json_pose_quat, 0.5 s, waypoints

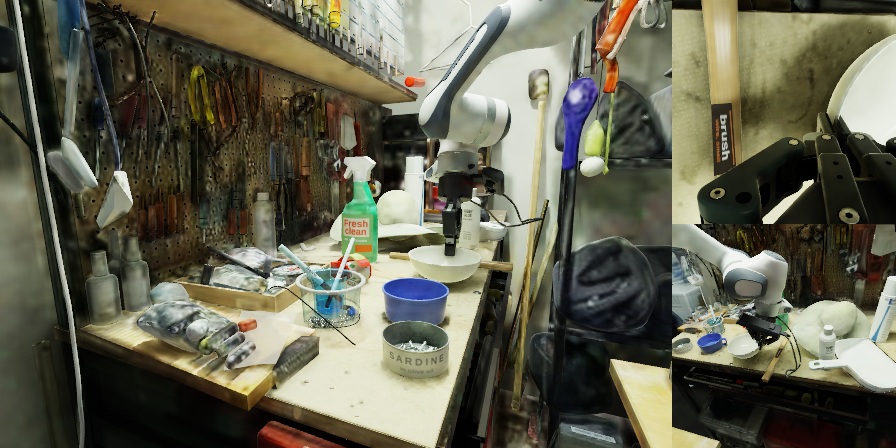R 442 -335 52, 0 32 -95, 0 95 32, 5. Camera 316 479 253, 44 -88 -17, -90 -44 -2
{"arm": {"position": [0.442, -0.335, 0.052], "rotation": [0.003, -0.001, -0.987, -0.163], "gripper": 0.005}}

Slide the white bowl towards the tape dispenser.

{"arm": {"position": [0.477, -0.332, 0.051], "rotation": [0.001, -0.006, -0.986, -0.164], "gripper": 0.000}}
